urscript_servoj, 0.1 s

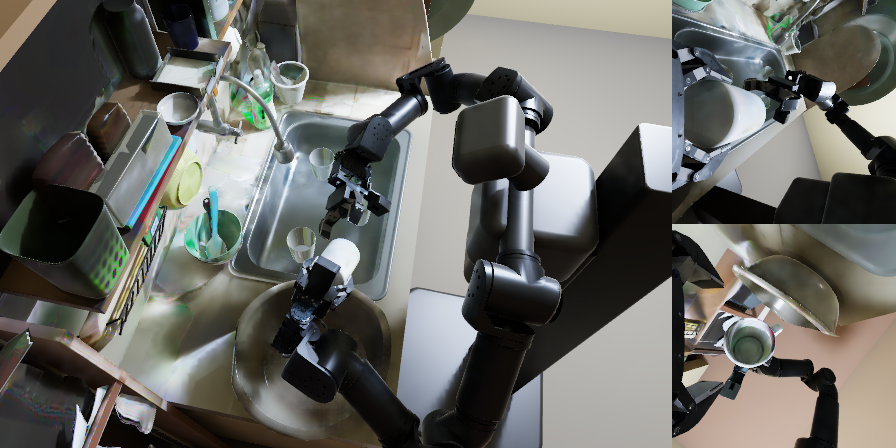R joints -39 -47 60 -110 78 -29 -24, 355 52 325, 0 100 0, -59 0 81, 107. L joints -9 50 -4 -122 24 18 -87, 342 157 354, -18 -86 -47, -94 29 -17, 77. Camera 237 624 1336, 11 -51 -85, -98 -21 0
servoj([-0.6760, -0.8117, 1.0443, -1.9217, 1.3571, -0.5007, -0.4170]) # right
rq_move(0) # right
servoj([-0.1621, 0.8674, -0.0768, -2.1221, 0.4253, 0.3168, -1.5253]) # left
rq_move(72) # left

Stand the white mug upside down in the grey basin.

servoj([-0.2560, 0.9402, -0.1291, -2.1517, 0.3720, 0.3179, -1.5878]) # left
rq_move(106) # left
